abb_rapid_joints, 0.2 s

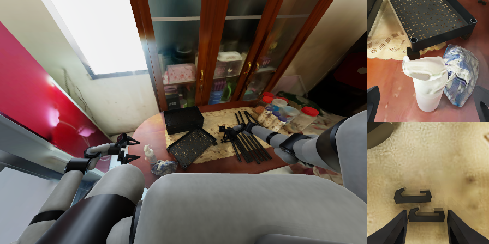R joints -28 30 -33 -51 -19 -4 -59, 532 -262 17, 4 34 -94, 99 -14 -1, 37. L joints 43 55 42 -114 29 -7 -85, 351 317 173, 26 -83 -50, -95 -30 0, 89. Torso joints 678. Base. Camera 65 60 691, 70 1 -72, 1 -100 0
T_ROB_R: MoveAbsJ [-28.5,30.2,-32.8,-51.1,-19.2,-3.8,-59.1], vmax, fine, tool0;
T_ROB_R: g_MoveTo 37.2;
T_ROB_L: MoveAbsJ [42.7,54.5,42.1,-113.8,29.2,-7.1,-85.1], vmax, fine, tool0;
T_ROB_L: g_MoveTo 88.9;
Set_torso [678.5];
Set_base [0.0,0.0,0.0];

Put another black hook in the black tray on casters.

T_ROB_R: MoveAbsJ [-28.4,29.9,-32.6,-50.6,-19.5,-4.0,-59.1], vmax, fine, tool0;
T_ROB_R: g_MoveTo 31.3;
